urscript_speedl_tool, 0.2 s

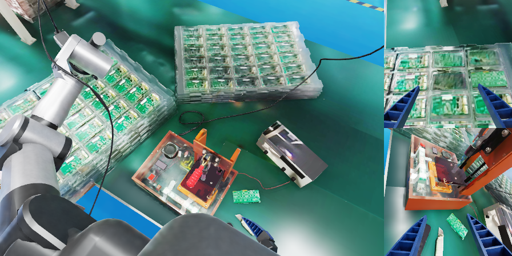R 136 748 57, -39 50 77, 60 -50 63, 69. L -428 671 608, -51 70 50, 70 0 72, 101. Camera 917, 0 88 47, 100 0 0

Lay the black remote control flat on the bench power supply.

speedl(in_tool([-0.097, -0.066, 0.020, 0.12, -0.38, 0.57]), a=5) # right
rq_move(82) # right
speedl(in_tool([0.000, 0.000, 0.000, 0.00, 0.00, 0.00]), a=5) # left
rq_move(0) # left
